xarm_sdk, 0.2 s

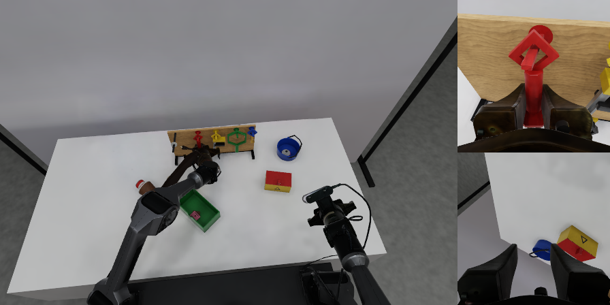R 223 -364 215, 59 -27 -76, -16 89 -44, 39. L 563 61 129, 86 19 -48, 20 -98 -4, 16. Camera -89 -33 1042, 56 -3 -83, -8 -100 -2
right.set_servo_cartesian([223.0, -363.9, 215.1, -150.3, 28.4, -154.5])
right.set_gripper_position(331)
left.set_servo_cartesian([563.3, 60.9, 128.9, -174.6, -61.4, 6.6])
left.set_gripper_position(136)

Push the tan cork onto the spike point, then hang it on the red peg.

right.set_servo_cartesian([223.1, -364.0, 214.9, -150.2, 28.4, -154.4])
right.set_gripper_position(338)
left.set_servo_cartesian([563.8, 60.8, 129.4, -174.6, -61.5, 6.6])
left.set_gripper_position(23)
